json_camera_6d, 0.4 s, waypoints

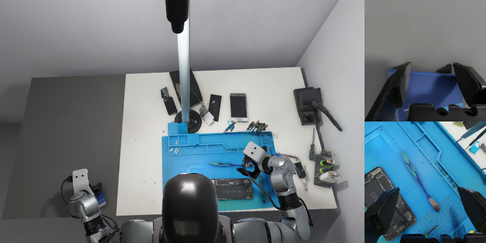R 229 140 967, -50 0 87, 58 -74 34, 82. L -341 246 997, -8 -9 99, 98 -18 7, 59. Camera 1028, 0 -40 -92
{"right": {"position": [0.229, 0.140, 0.967], "rotation": [-0.642, -0.672, -0.368, 0.582, -0.740, 0.336], "gripper": 0.082}, "left": {"position": [-0.341, 0.246, 0.997], "rotation": [-0.178, -0.979, -0.101, 0.981, -0.185, 0.066], "gripper": 0.059}}

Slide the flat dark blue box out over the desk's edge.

{"right": {"position": [0.229, 0.140, 0.967], "rotation": [-0.643, -0.672, -0.368, 0.582, -0.741, 0.336], "gripper": 0.082}, "left": {"position": [-0.345, 0.279, 0.985], "rotation": [-0.335, -0.937, -0.099, 0.928, -0.347, 0.139], "gripper": 0.059}}
